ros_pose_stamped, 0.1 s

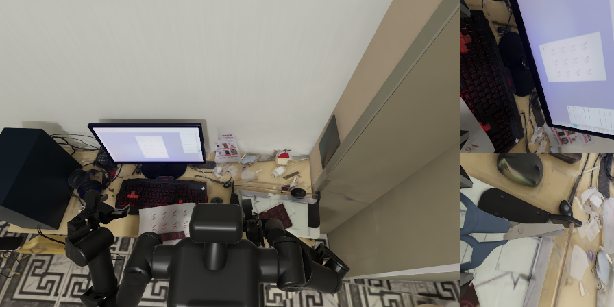R 262 -105 89, 58 13 -81, 22 -98 0, 86. L 255 435 279, 76 -29 -58, -37 -93 -2, 107. Camera -103 -48 1281, 52 2 -85, 4 -100 0
right_pose: {position: {x: 0.2618, y: -0.1048, z: 0.0886}, orientation: {x: -0.944, y: -0.104, z: -0.310, w: 0.035}}
right_gripper: {position: 0.0859}
left_pose: {position: {x: 0.2547, y: 0.4352, z: 0.2788}, orientation: {x: 0.873, y: -0.171, z: 0.450, w: 0.077}}
left_gripper: {position: 0.1066}

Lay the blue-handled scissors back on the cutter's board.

right_pose: {position: {x: 0.2616, y: -0.1037, z: 0.0471}, orientation: {x: -0.946, y: -0.100, z: -0.307, w: 0.033}}
right_gripper: {position: 0.0750}
